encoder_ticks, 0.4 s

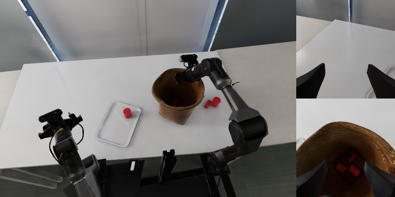R joints 16 86 -80 12 63 -2, 355 -168 261, 40 28 -87, 25 -95 -19, 72. L joints 27 28 -34 2 43 -2, 172 393 280, 75 44 -50, 46 -88 -10, 79. Camera -182 21 972, 53 -1 -85, -6 -100 -2
2231,3029,1134,2190,2759,2027,72,2352,2371,1660,2072,2542,2026,79

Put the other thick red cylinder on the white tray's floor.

2082,2994,1094,2203,2765,1791,73,2352,2371,1660,2072,2542,2026,80
